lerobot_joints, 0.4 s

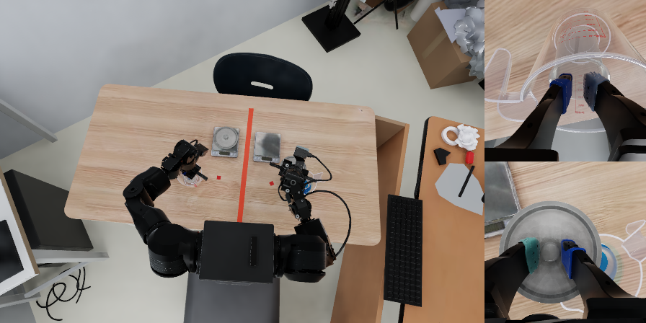R joints 10 25 -21 100 19 -41 -61, 313 -186 122, 52 -18 -83, -32 -95 0, 17. L joints -51 -36 72 66 -60 -1 78, 277 199 64, -17 10 -98, -51 -86 0, 11. Camera -7 -4 1182, 30 0 -96, 5 -100 1
{"right_j1.pos": 9.6, "right_j2.pos": 25.3, "right_j3.pos": -21.1, "right_j4.pos": 100.2, "right_j5.pos": 18.9, "right_j6.pos": -41.2, "right_j7.pos": -61.5, "right_grip.pos": 18, "left_j1.pos": -51.3, "left_j2.pos": -35.8, "left_j3.pos": 71.6, "left_j4.pos": 65.9, "left_j5.pos": -60.3, "left_j6.pos": -0.9, "left_j7.pos": 77.5, "left_grip.pos": 12}

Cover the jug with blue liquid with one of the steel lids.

{"right_j1.pos": 7.7, "right_j2.pos": 21.8, "right_j3.pos": -16.0, "right_j4.pos": 101.0, "right_j5.pos": 14.2, "right_j6.pos": -38.1, "right_j7.pos": -62.3, "right_grip.pos": 0, "left_j1.pos": -51.2, "left_j2.pos": -35.7, "left_j3.pos": 71.4, "left_j4.pos": 65.9, "left_j5.pos": -60.2, "left_j6.pos": -1.0, "left_j7.pos": 77.6, "left_grip.pos": 11}
